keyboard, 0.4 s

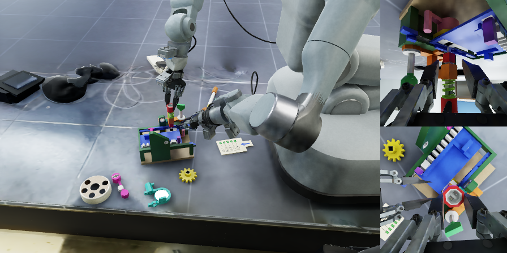R -74 695 918, -14 97 -20, -83 0 56, 27. L -37 757 888, -66 60 45, -56 0 -83, 32. Camera 873, 0 65 76, 100 0 0

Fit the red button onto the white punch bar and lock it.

R> w1 z13 L> x1
